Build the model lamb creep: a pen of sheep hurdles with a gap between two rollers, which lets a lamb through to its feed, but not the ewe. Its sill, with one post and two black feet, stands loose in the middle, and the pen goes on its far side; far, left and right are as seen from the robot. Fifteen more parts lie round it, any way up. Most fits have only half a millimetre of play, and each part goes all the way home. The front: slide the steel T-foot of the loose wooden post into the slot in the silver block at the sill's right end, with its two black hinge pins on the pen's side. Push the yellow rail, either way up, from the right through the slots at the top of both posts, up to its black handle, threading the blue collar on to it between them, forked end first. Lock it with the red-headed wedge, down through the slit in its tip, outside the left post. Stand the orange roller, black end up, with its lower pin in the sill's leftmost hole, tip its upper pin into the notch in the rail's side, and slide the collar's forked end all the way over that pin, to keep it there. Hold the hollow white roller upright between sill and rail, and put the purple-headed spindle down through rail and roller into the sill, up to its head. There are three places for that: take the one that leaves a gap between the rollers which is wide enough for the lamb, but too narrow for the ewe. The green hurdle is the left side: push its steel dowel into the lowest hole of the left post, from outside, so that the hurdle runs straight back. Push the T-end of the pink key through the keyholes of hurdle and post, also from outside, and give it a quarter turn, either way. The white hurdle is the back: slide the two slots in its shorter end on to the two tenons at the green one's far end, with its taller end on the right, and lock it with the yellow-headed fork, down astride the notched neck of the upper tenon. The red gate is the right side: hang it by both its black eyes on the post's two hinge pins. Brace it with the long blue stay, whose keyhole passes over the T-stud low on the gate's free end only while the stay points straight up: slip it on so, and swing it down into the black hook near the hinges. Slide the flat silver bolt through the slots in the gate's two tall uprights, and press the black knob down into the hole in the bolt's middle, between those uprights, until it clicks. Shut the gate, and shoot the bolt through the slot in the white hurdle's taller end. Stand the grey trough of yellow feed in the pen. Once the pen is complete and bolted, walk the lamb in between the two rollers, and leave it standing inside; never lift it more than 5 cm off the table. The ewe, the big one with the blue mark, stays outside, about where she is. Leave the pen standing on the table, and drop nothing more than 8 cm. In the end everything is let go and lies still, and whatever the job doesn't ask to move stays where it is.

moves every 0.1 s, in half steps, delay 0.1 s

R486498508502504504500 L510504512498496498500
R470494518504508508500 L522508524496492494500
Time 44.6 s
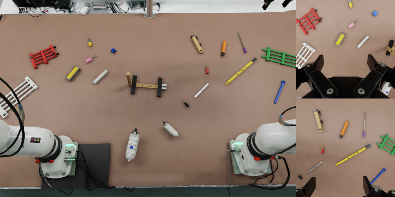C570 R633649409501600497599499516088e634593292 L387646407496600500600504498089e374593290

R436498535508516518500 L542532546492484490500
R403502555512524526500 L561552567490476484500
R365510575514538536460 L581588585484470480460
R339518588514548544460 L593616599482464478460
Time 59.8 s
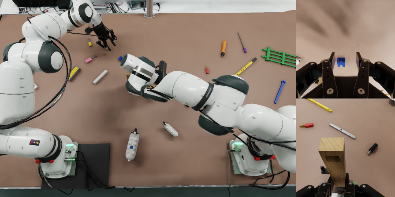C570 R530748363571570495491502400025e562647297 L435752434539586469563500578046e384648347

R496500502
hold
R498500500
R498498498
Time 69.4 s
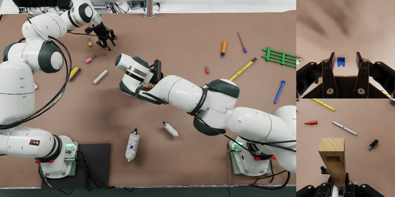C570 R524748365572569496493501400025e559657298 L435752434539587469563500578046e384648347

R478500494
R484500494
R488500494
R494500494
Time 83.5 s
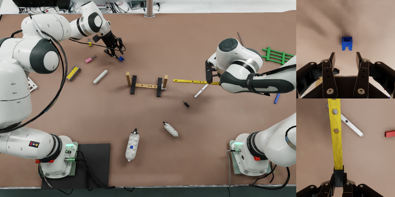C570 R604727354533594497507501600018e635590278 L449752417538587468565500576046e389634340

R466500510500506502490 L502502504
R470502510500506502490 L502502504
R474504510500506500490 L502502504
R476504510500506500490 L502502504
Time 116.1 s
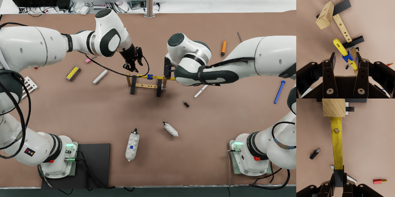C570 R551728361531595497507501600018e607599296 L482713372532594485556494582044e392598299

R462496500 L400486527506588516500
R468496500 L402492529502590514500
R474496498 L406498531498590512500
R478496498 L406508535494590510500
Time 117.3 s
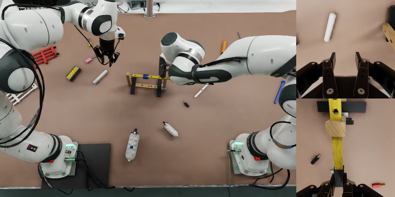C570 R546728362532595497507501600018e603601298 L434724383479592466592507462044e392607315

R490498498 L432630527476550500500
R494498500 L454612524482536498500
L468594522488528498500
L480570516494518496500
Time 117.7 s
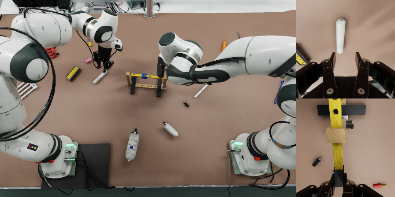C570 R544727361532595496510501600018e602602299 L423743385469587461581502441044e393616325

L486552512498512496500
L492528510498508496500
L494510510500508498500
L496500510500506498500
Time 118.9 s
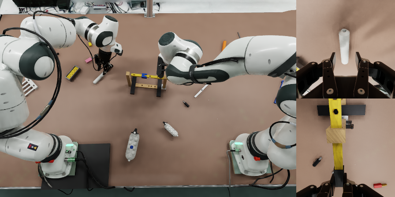C570 R544727361532595496510501600018e602602299 L421752387468587462576500435044e394621330

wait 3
R502498500
R500498500
hold
R498498500
hold
R498498502
R496498502
R496498502498500498490
R494498502
R494498502
R490500502
R490500502
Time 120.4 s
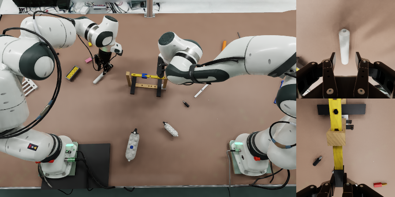C570 R544727361533594496510501599018e602602299 L421752387468587462576500435044e394621330

R488502502
R488502502
R488502502
R488502502
R486502502
R488502500
R490502500
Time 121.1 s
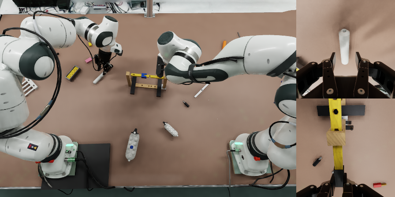C570 R543727362533594496510501599018e602602299 L420752387468587462576500435044e394621330

R494502498
R496502498
R498502498
hold
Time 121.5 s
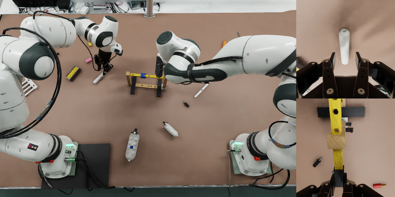C570 R542727362533594495510501599018e601603300 L420752387468587462576500435044e394621330

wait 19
R500500500
R498500500
hold
R496500500
R496500500
R496500500
R496500500
R494500500
R494502500
R494502500502500502490
R494502500
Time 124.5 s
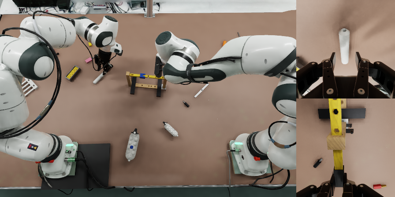C570 R541727362533594495510501600018e600603300 L420752387468587462576500435044e394621329

R492502500
R490502502
R488502502
R488502502
R488502502
R490502500
R492502500
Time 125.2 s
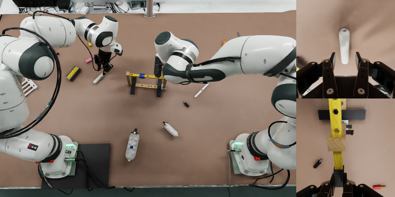C570 R540727362533594496509501600018e600603300 L420752387468587462576500435044e394621329

R492502500
R494502500
R494502500
R494502500
R494502500
R494502500
R496502500
hold
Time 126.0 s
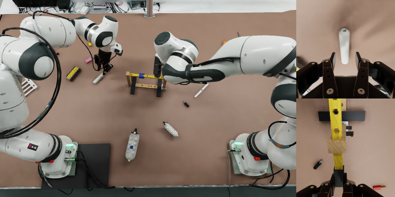C570 R540727362532594496510501600018e600604300 L420752387468587462576500435044e394621329

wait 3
R494500502
R488500502
R482500502
R476500504
R472500504
R472500504
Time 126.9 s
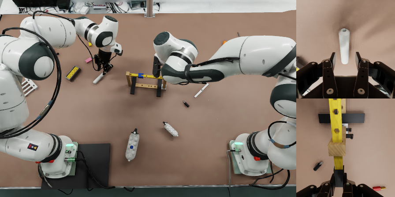C570 R538727362532595497510500600018e599604300 L420752387468587462576500435044e394621329

R474502504
R476502502
R480502502
R482502502
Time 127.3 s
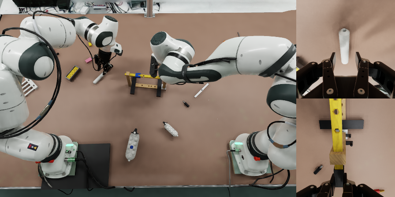C570 R534727362531595497509500600018e598605301 L420752387468587462576500435044e394621329

R486502502
R490502500496500496490
R494502500496500494490
R496502500
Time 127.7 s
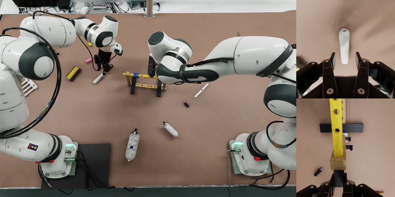C570 R532727363531595497509500600018e596606301 L420752387468587462576500435044e394621329

hold
R498502500
hold
hold
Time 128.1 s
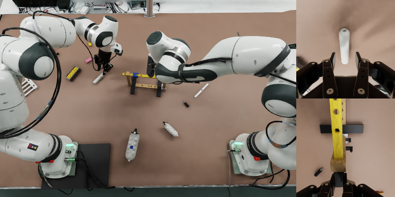C570 R531727363532595497509500600018e595607302 L420752387468587462576500435044e394621329

hold
R504502498
R504502498
hold
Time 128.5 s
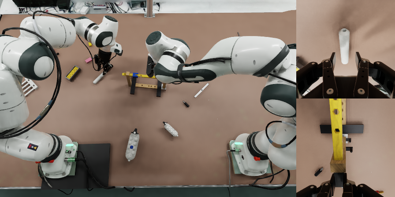C570 R531727363532595497509500600018e595607302 L420752387468587462576500435044e394621329

hold
hold
hold
hold
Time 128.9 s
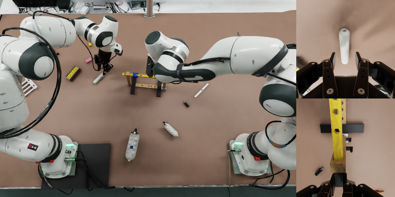C570 R531727363533594496509501600018e595608302 L420752387468587462576500435044e394621329

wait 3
R502502500500500500516
R502502500500500500516
R502502500500500500516
R502500500500500500510
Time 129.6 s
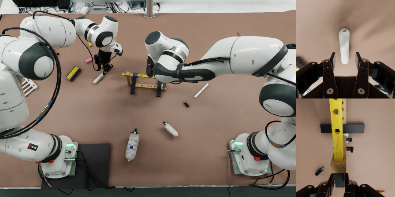C570 R531728362533594495510501600029e594608302 L420752387468587462576500435044e394621329

R500490504
R498482506
R498480506
R498482506
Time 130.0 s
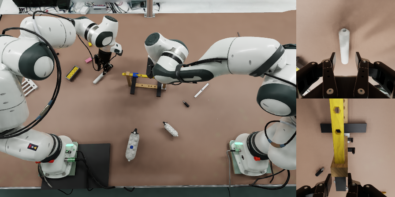C570 R531729362534594495510502600034e594609303 L420752387468587462576500435044e394621329

R500486504
R502492502
R504498502
R506502500
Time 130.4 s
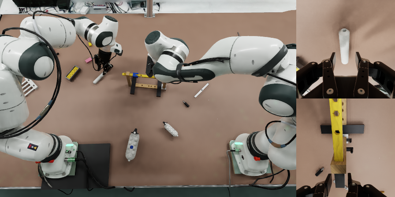C570 R530727363533594496510501600034e595608302 L420752387468587462576500435044e394621329

R506504500
R504494500
R500482500
R494468500
R490454502500498500500
R508444510498486502500
R526442518496472506500
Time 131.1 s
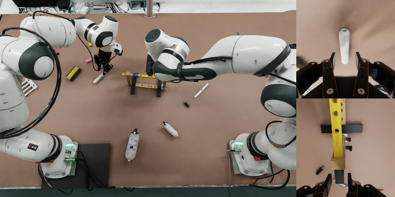C570 R530724363532595496509501600034e596607302 L420752387468587462576500435044e394621329

R562464529496452508500
R594490535496438510500
R618520539498426512500
R628540537498418512500
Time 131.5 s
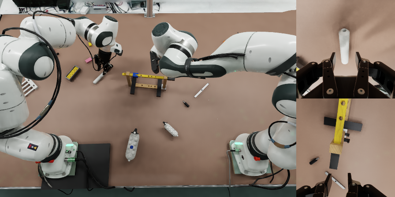C570 R536719368528596500486504599034e602603299 L420752387468587462576500435044e394621329

R628550533500414512500
R624552531502410510500
R618552529506410508500
R616550529508408506500
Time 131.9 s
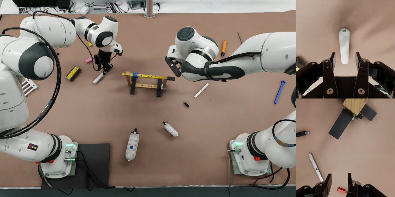C570 R554727375520598509446503584034e611598297 L420752387468587462576500435044e394621329

R612550529510408504500
R612550529510408502500
R610550531512410500500
R608550531512412498500
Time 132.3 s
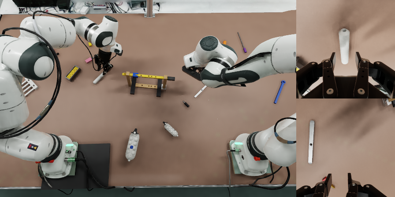C570 R571736381511597520414499551034e618596297 L420752387468587462576500435044e394621329

R606550531514418496500
R602552533514424494500
R586556533512436494500
R572562531508446496500
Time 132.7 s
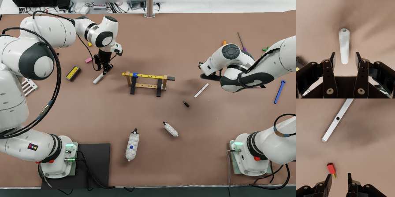C570 R588742386502595531401499512034e622596300 L420752387468587462576500435044e394621329

R544562526504464496500
R520564522502476498500
R502546520502486498500
R488532518502492498500
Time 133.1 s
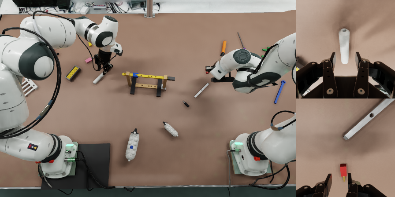C570 R597750388498594533400499495034e621600308 L420752387468587462576500435044e394621329

R484518516
R484510514
R490506512
R494506512
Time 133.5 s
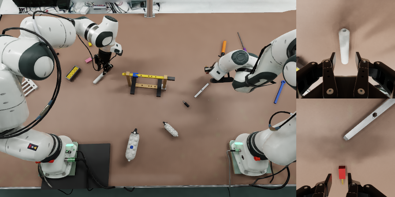C570 R596752389498594533400500492034e618602310 L420752387468587462576500435044e394621329

R496508510
R496508506
R496506504
R498504500
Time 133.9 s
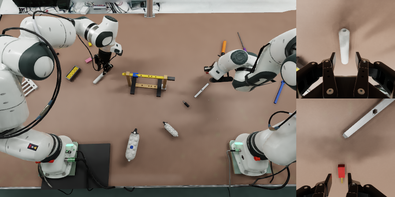C570 R596752390498594534400500492034e617602311 L420752387468587462576500435044e394621329

hold
hold
hold
hold
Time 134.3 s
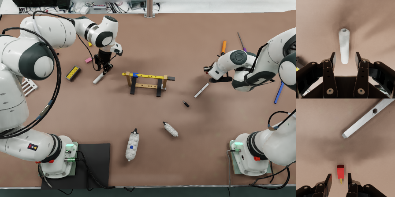C570 R596753390498594533400500492034e616603312 L420752387468587462576500435044e394621329

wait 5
R500508500
R500518502
R500530504
R500542506
R500544510
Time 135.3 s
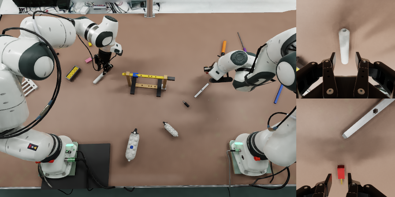C570 R596754390497594534400500492034e614604312 L420752387468587462576500435044e394621329

R498542512
R498534514
R500524514
R500518512
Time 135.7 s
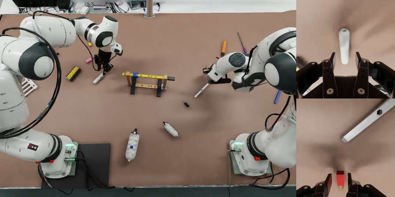C570 R596758390497594533400500492034e609607315 L420752387468587462576500435044e394621329

R500512510
R500510508
R500512508
R500512508
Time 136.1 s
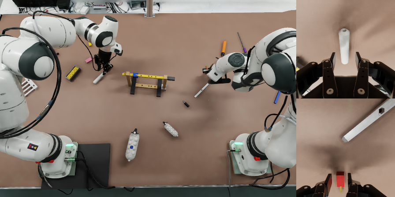C570 R596759391497594533400500492034e608608316 L420752387468587462576500435044e394621329

R500514508
R500512506
R500512506
R500510506
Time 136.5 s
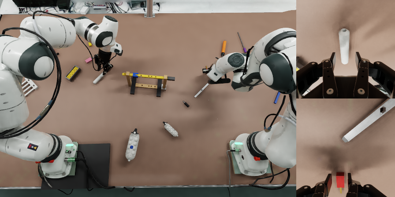C570 R596760391497594533400500491034e607609316 L420752387468587462576500435044e394621329

R500510506
R500510506
R500508506
R500508506500502500466
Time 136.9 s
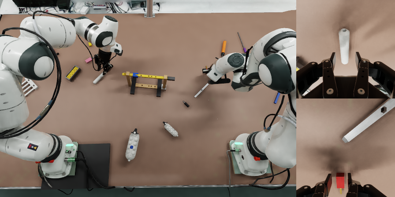C570 R596760391497594533400500491034e607609316 L420752387468587462576500435044e394621329

R500508506500502500466
R500506504500502500466
R498506502500500500481
R498506500500500500485
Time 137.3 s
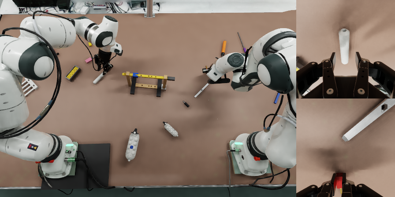C570 R596761392497594534400500492015e606610317 L420752387468587462576500435044e394621329

R500506498500500498485
R500506498500498498485
R502506496
R502506496
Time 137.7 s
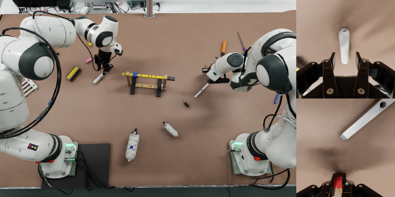C570 R595761392498594534400500493015e605610317 L420752387468587462576500435044e394621329

R502506496
R502506496
R502506496
R502506496
R502506496
R502506496
R502506496
R502506496
R502506496
R502506496
R502506496
R502506496
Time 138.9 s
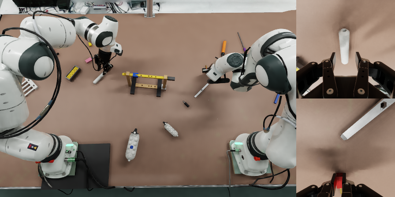C570 R595761392497594534400500492015e606610316 L420752387468587462576500435044e394621329

R502506496
R502506496
R502506496
R502488496
R502472496
R500446494
R498420494498500500490
R492390494500502504490
R494362496502504506490
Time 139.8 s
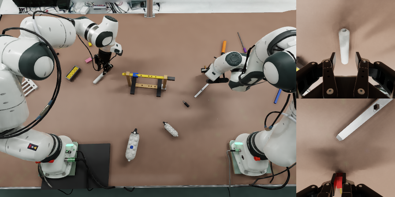C570 R593759392497595532400500493015e611607316 L420752387468587462576500435044e394621329

R494348490504506508490
R492350478502508506490
R486356470502510508490
R482364468502510508490
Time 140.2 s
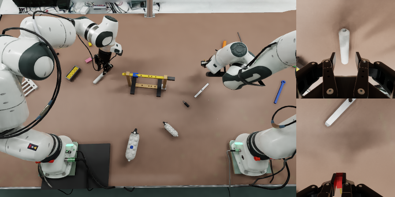C570 R587743394492594532400492497015e624599307 L420752387468587462576500435044e394621329

R466356466500514512490
R454348466500518518490
R422336463496526530490
R394328459494532540490
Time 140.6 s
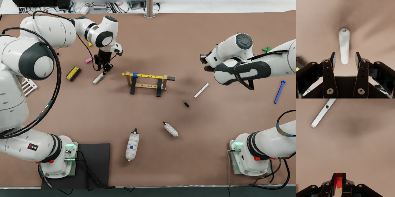C570 R579727392486594532402482507015e626593292 L420752387468587462576500435044e394621329

R368340457488540550490
R352356459483544556490
R350384463475548560490
R348408469471550562490
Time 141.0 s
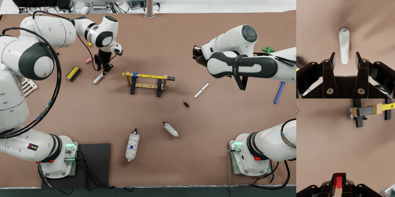C570 R558708386468590531413459528015e627591280 L420752387468587462576500435044e394621329

R350428473465550562490
R348440479461548562490
R346452485459546562490
R342458490457542562490
